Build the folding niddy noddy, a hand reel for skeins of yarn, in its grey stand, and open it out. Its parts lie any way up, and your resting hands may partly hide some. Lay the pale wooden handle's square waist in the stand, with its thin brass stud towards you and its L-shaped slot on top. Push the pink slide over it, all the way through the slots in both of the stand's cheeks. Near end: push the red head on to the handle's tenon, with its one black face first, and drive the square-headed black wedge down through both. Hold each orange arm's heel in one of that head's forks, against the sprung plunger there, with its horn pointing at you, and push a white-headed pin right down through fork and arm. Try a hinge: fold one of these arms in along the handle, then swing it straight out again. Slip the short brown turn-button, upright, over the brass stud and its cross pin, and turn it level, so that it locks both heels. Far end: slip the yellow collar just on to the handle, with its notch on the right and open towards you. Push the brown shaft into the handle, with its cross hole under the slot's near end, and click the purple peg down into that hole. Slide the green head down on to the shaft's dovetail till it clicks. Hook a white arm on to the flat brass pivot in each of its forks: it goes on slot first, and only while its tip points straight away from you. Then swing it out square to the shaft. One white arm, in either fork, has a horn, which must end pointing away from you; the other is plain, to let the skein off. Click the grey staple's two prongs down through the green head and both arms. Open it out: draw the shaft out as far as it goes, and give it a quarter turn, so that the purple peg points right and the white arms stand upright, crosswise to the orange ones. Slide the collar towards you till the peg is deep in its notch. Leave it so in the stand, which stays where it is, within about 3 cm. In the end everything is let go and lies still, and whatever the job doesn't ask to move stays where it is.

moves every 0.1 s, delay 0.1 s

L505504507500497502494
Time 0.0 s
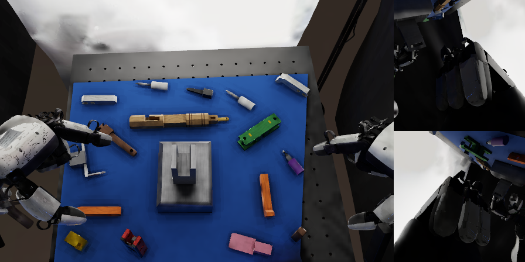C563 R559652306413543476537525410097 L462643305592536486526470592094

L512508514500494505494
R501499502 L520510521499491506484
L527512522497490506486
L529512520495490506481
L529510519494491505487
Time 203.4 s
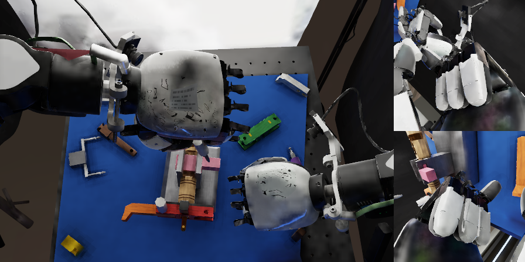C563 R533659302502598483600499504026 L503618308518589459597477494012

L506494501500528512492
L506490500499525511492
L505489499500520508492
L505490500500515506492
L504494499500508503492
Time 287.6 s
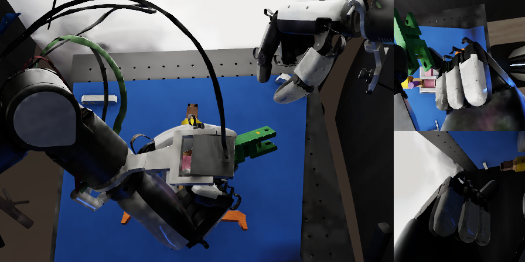C563 R533631339417535456538478410031 L511615303548543576514582445025

R526536531513532497500 L461515556524513501490
R523532531510531492496 L466520554523513501490
R519530530506533493500 L472524555523513500490
R521529529505531488500 L486531551520513500490
R520528528502529485500 L495536548518511499490
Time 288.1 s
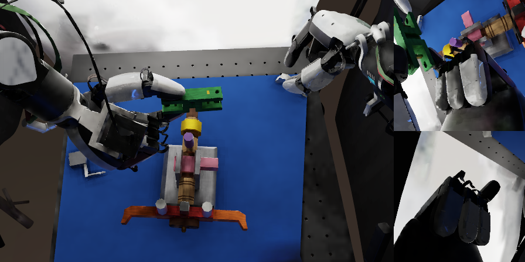C563 R545646356413547511485497401031 L495623326571511569501599483025

R509522522498528490500 L504537536513508500490
R500517518496525491500 L508536527509505500490
R494514512496518493500 L508529514504503500490
R489512508497512496500 L506523507
R491509504498506498500 L503512502
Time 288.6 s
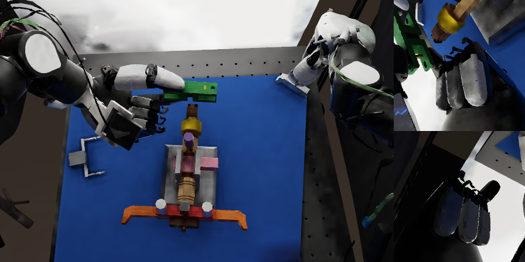C563 R551656364434563541448500415031 L495639339580500560499600501025

R494504501 L501504501
R498500500
R501499500
hold
hold
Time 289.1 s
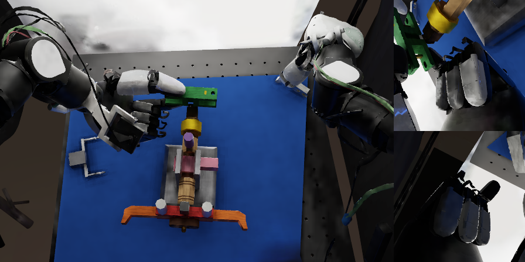C563 R548657365436565542445500416031 L495641339580501561499600500025

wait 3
R500511500 L501501500500500499490
R499522500 L501502500501499498490
R500526498 L501504500
R497525497 L501504499500500498490
R496520498 L501503498
R497516499 L499502500
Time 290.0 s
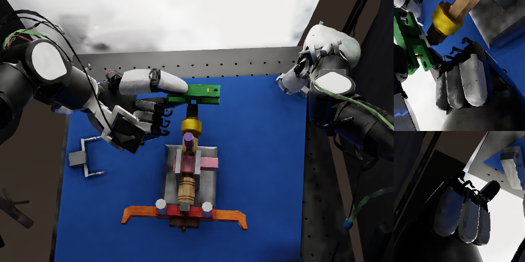C563 R549664365436564543444500417031 L496641339579497561503600502025

R498510498500499499471
R498505498500499499471
R498503499500500499485
R499502499499500500494
R498502499499499500494
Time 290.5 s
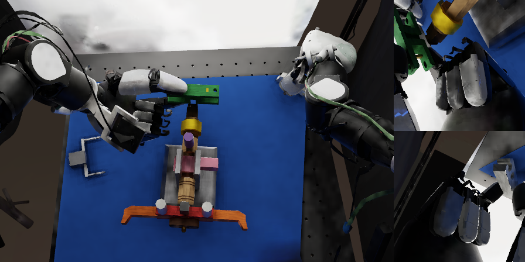C563 R549667365437564543444500417011 L496641339579497561503600501025

R499502499500499500494
R500488500
R501476500
R501471500
R503470503
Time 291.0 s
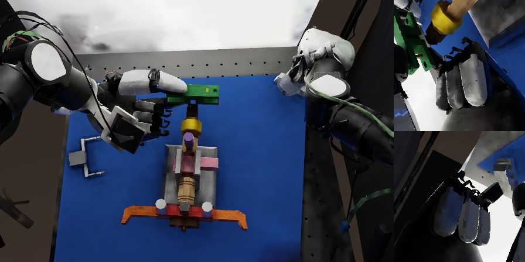C563 R547664364436565541446500416011 L496641339579497561503600501025

R506482502
R505492502
R503497501
R503498500
R503499500
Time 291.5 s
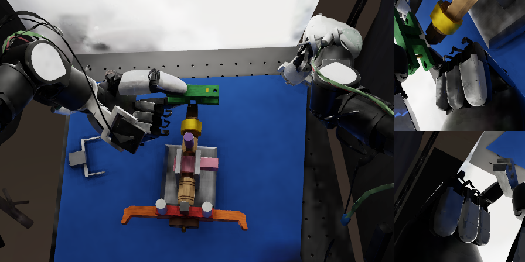C563 R548658365436565542445500416011 L496641339579497561503600501025

R502499501
R502499501
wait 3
R496498499497504506494 L500501499
R492498497494507511494 L500502499
R485495496490511519494 L499503499
R481493494487514525494 L499503499
R477490495485514529494
R474489496485513530494
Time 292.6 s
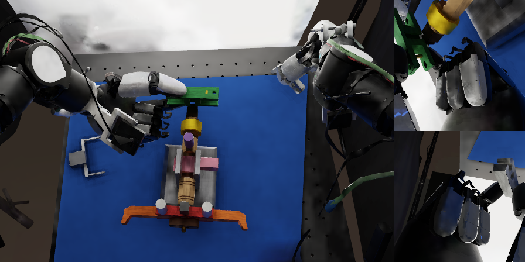C563 R543656362427553543436469429011 L496642339579497561503600501025

R475489497485514531494
R476490497485513531494
R479494495484514530494
R482497493483515530494
R482498492483514529494
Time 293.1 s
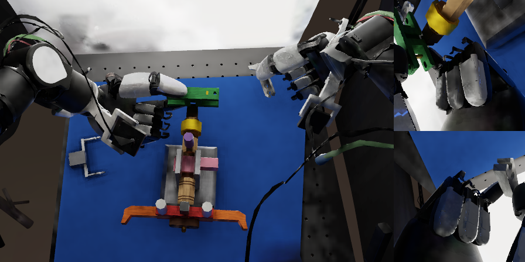C563 R532651358417524551453422459011 L496642339579497561503600501025

R482498492483514528494
R483497493484513525494
R483496494486511523494
R484498496489508516494
R485500497492505511494
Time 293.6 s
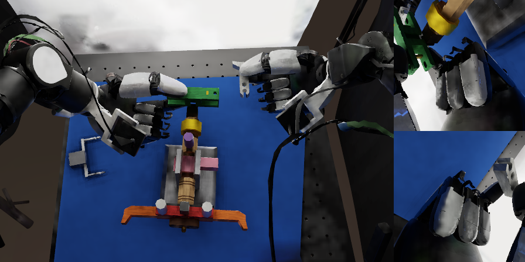C563 R524648355424503565488401491011 L496642339579497561503600501025

R490501498496502505494
R495503498
R498503498
R499503499
R499502499
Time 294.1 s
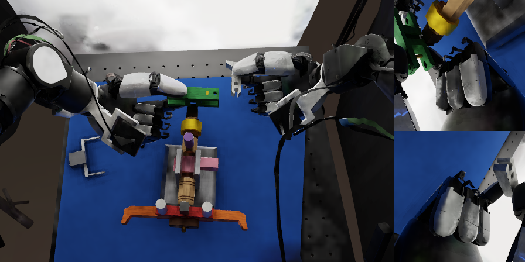C563 R521647355426501567495400496011 L496642339579497561503600501025

R499503499
R499502499
hold
hold
hold
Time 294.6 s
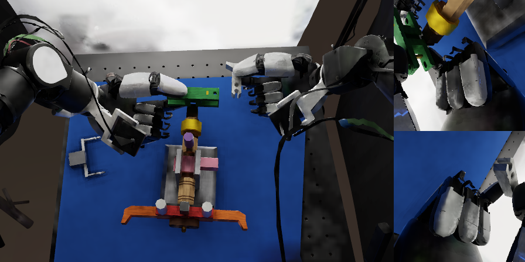C563 R521648354426501567495400497011 L496642339579497561503600501025

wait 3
L499500501499499501490
L498501501
L498501500
L498501501
L500502500
L501503500
L501504500
L500505500
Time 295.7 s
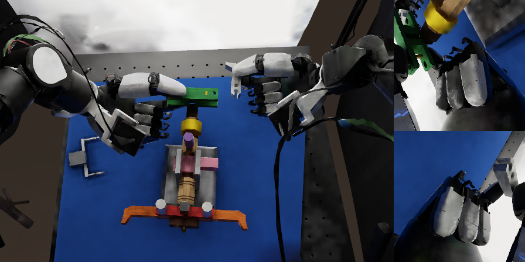C563 R521648354426502567495400497011 L496643339579498562502600501025

L499506500
L499507500
L499505500
L500503500
hold
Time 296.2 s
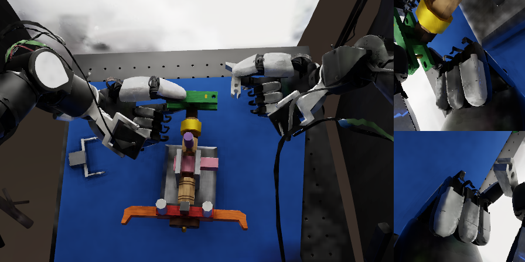C563 R521648354426502567495400497011 L496645339578498562502600501025

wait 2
L499504499
L499508498
L498510498
L498511498
L498512497
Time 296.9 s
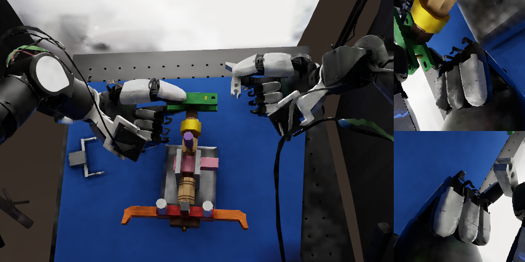C563 R521648354426502567495400497011 L495647339578496563504600501025

L498513497
L498512497
L498512496
L498511496500502503490
L498511496500502503490
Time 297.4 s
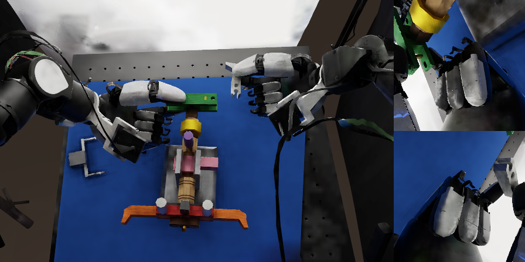C563 R521648354426502567495400497011 L495647339578494563506600501025

L498511496499501503490
L498511496499501503490
L498511496499501503490
L498510496
L498509496
L499509496500502503490
L498509496
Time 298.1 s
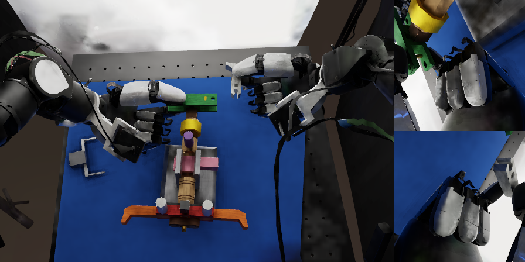C563 R521648354426502567495400497011 L496648339578494563506600501025

L498508496
L498507497
L498507497
L498506497
L498505498
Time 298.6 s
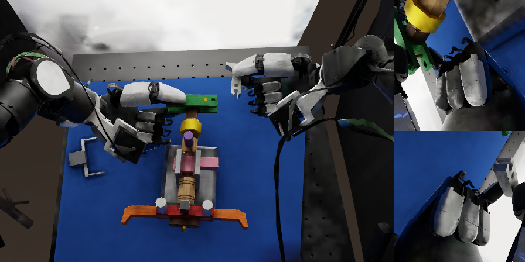C563 R521648354426502567495400497011 L496648339578495563505600502025

L498505498
L498504498
L498504498
L498503498
L498503498
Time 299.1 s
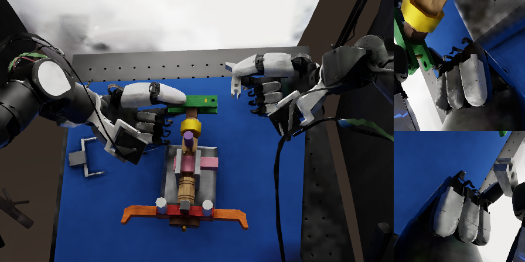C563 R521648354426502567495400497011 L496649339578495562505600502025

L499502498
L499502498
L498502498
L498502499
L498502499
L498502499
L499502498
L499502498
L499502498
L500498501
L501494504
L501494503499500500519
L501495502500499499519
L501496502500499499515
L502492503500499497508
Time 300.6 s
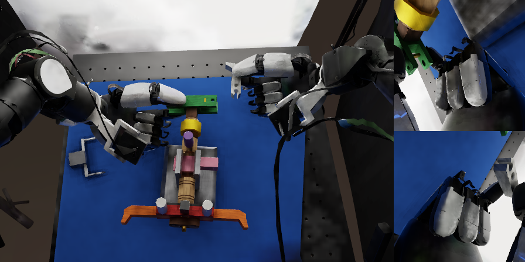C563 R521648354426502567495400497011 L495650339579498561501600501030

L502491504500499497506
L503490503500499497505
L503491503500499497500
L502491504501499497500
L502493504
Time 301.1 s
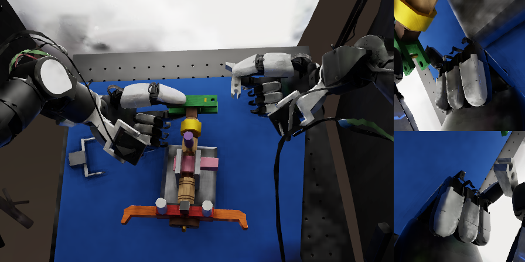C563 R521648354426502567495400497011 L495650338579499561501600500034

L501495503
L501497502
L501498502
L500498501
hold
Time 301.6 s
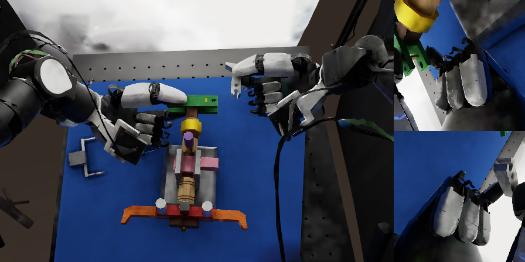C563 R521648354426502567495400497011 L496650338579498561502600500034

hold
L491499501
L482498501
L469498505498495499500
L460498509497491497500
L466495513494482491500
L474492517491474486500
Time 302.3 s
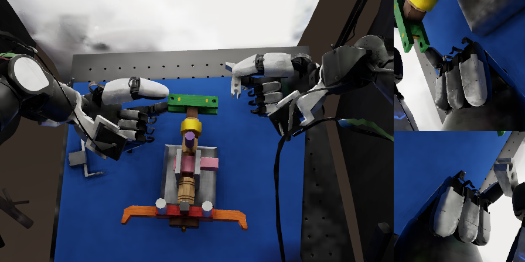C563 R521648354426502567495400497011 L487647341574494567509600499034

R490500502500500499494 L481488515489472483500
R480499505499500497494 L484487511488473482500
R472500504499499497494 L484487508487474482500
R468498503499498498494 L483488506486475481500
R474499501 L480490505485476481500
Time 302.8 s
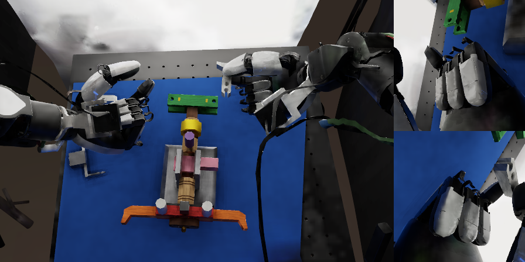C563 R515649356427506568490400498011 L479641348532494595543590491034

R481499501 L481492503484476481500
R490498500 L483494500483477480500
R496498500 L484494498483478479500
R498498499 L486497496482479479500
R499498498 L487499494482480479500
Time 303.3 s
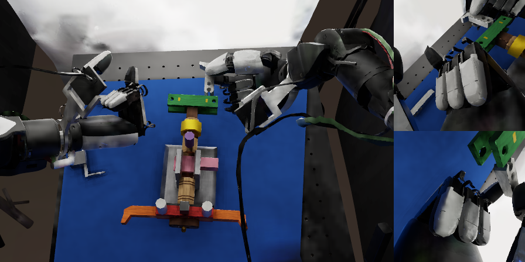C563 R509649356426507567490401499011 L470637350493519598576564493034

R500500497 L490499494482480478500
R501501497 L492500494482480478500
R504501500 L494501494482481477496
R504500501 L496503493481482477500
R503500502 L497504495482482476500
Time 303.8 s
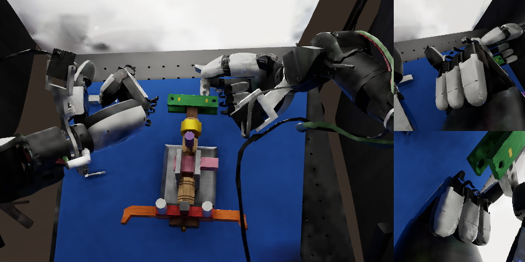C563 R508649354425506566491400499011 L465638348475555580595529510034

R503500501 L497504498483482477500
R503499501 L497507500482481477500
R503499501 L499509501482481476500
R502500501 L497511503482481476500
L496512505482481476500
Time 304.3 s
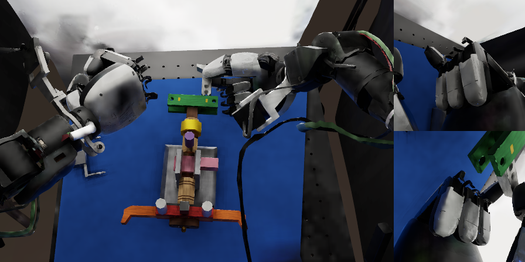C563 R508649354426506566490400499011 L462641348483585550591495540034

L494513506482481477500
L492514507483480478500
L492515507482480477500
L495516505482481476500
L496515505482481476500
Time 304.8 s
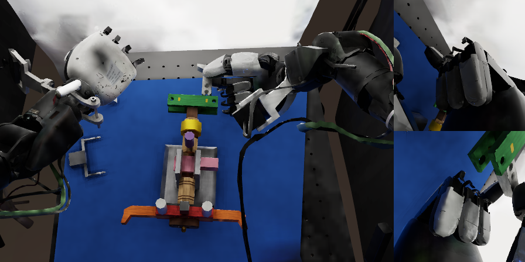C563 R508649354426506567490400499011 L458648350510597520565478573034

L496515504482481476500
L498513504483482475500
L499511504484482475500
L500508505485483475500
L501507505485483474500
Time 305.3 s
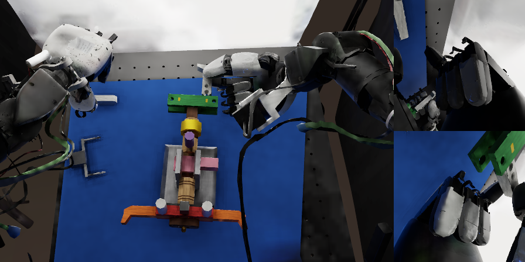C563 R508649354426506567490400499011 L457655351550587502528482594034

L500506505487485477500
L499505505489487480500
L499505504492490486500
L499505503494493490500
L500504502497496495500
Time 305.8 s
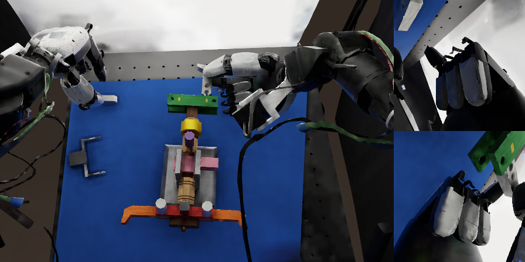C563 R508649354426506567490400499011 L457657354577563503501495600034

L500502501
hold
hold
hold
L501512500499499501500
R500500500500501502494 L502522501498499503500
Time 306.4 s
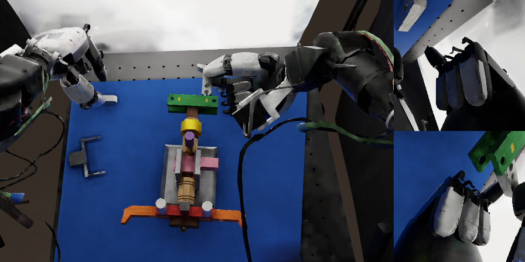C563 R508649354426506567490400499011 L457658354579561503498497600034

R500500500501501503494 L502525500498499504500
R501501500501501503494 L503521500498499503500
R501500500500501503494 L502517500499500503500
R501500501500501503494 L500514500499500502500
L499508500499500502467
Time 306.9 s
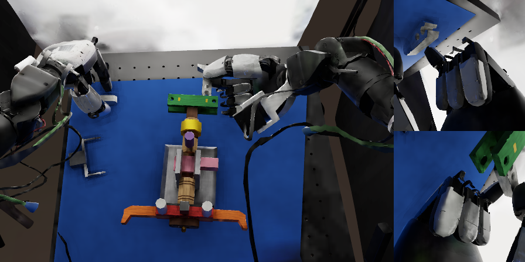C563 R508649354426503567494400498011 L458667354576564503497500600034

L499503500499500501467
L500501500500500500481
L501501500500500500493
L500501500500500500493
L500501500500500500493
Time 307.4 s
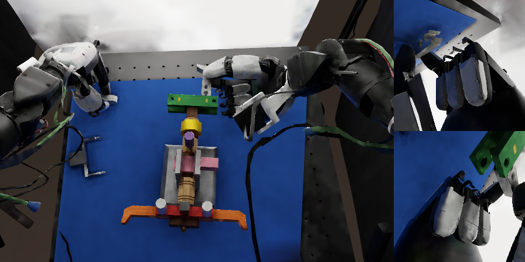C563 R508650354426502568495400498011 L458668354576565502497500600011

R501500499 L499488501502500499493
L499475501503500497493
R501500498 L499471500504500496493
R501501498 L497470502504499495493
R500501498 L494483501502500498493
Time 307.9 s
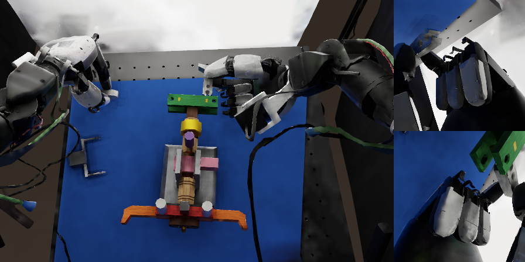C563 R509649354426502568496400498011 L459662354578562503498497600011

L496492500
L499497500
hold
hold
hold
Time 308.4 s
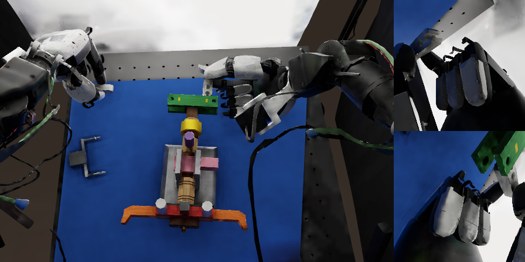C563 R509649354426502568496400498011 L458659354579561504497496600011

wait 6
R500500499499501500494 L503500501498498494493
R500500498 L505500501496497489493
R499500497 L505499501492496484493
R500499497 L505497501488494480493
R500499498 L508496500485492478493
R500499498 L509495499482492480493
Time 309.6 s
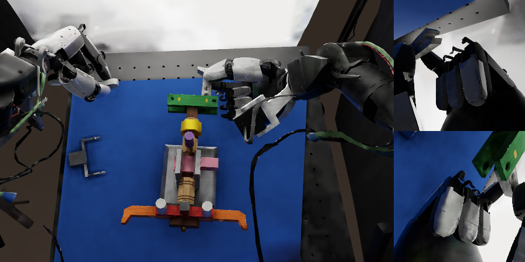C563 R508649353427502568496400499011 L461655354594535507490510599011

R501499498 L508498498481493485493
R501500497 L510498498479492486493
R500500497 L512496499479490486493
R500500497 L513495499479490486493
R500500496 L514495499479489487493
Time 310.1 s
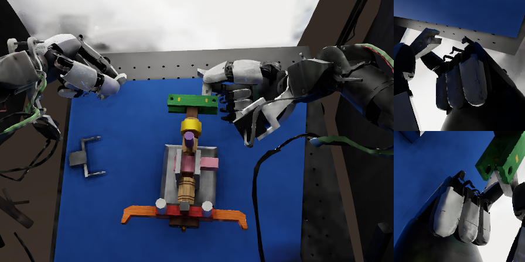C563 R508649352427502568496400499011 L466653353598507517482547586011

R500500495 L515494500478488488493
R500500497 L516495500478488489493
L517494501478487489493
L517495501479486489493
L518495501479485489493
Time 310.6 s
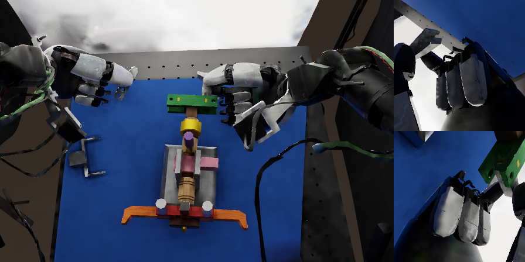C563 R508649350427502568496400499011 L472649354591495541479579557011

L517496500479485489493
L517497499480486490493
L516501497479485490493
L516503496479485489493
L513504495481485489493
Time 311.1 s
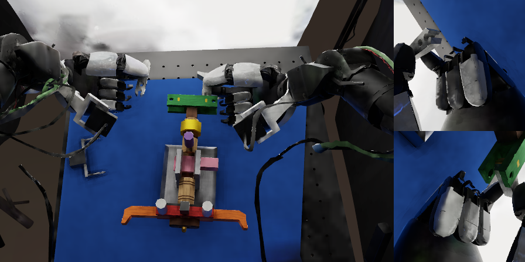C563 R508649350427502568496400499011 L479647355573497568486597519011

L511504496482485490493
L509505494486490493493
L507505494489494495493
L504503496494497497493
L502502498
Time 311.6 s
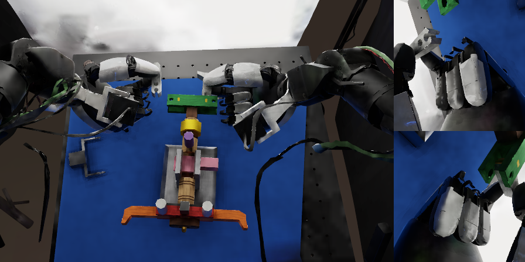C563 R508649350427502568496400499011 L484648354558505581500600494011

hold
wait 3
R499500497
R499500496
R498500494
R498501494
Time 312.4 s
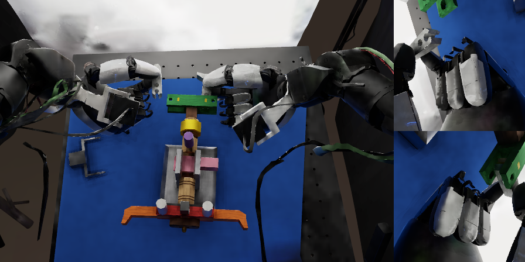C563 R508649350427502569496400499011 L484648354558506581500600493011

R499501495
R500501497
R499501498
R499501498
R499501498
R499501498
R499501499
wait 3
R502498500501502499505
R504495501501503499500
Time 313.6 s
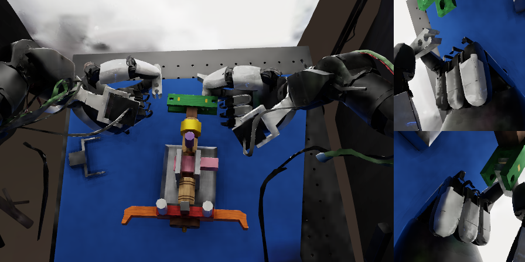C563 R508649349428502569495400498011 L484648354558506581500600493011

R504496499501503499500
R506499498501504499500
R508500497501506499500
R510499496501507500500
R511499494501508500500
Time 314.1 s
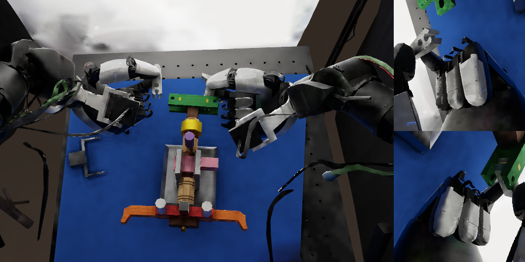C563 R510649349435502576494400498011 L484648354558506581500600493011

R514499493500509499500
R515499491500508498500
R514500489500507498500
R512501487500507498500
R511501487500507498500
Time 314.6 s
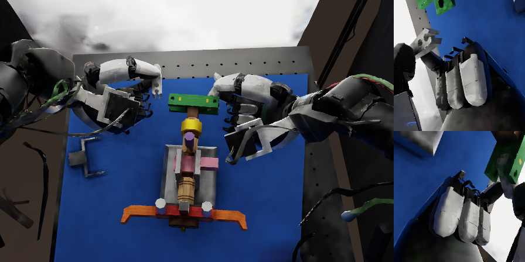C563 R513648347449501586496400499011 L484648354558506581500600493011

R509502486500507498500
R508502485499507497500
R505502484499506497500
R504502484500506498500
R502503486500505498500
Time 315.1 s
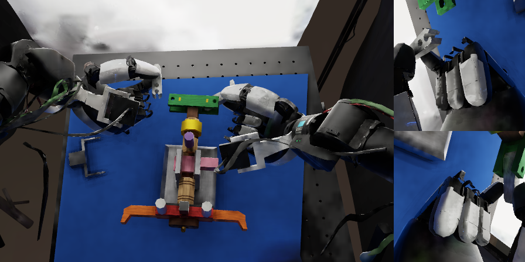C563 R516648342462502593494400499011 L484648354558506581500600493011

R501503487499504498500
R501503490
R500503493
R500502497
R500502498
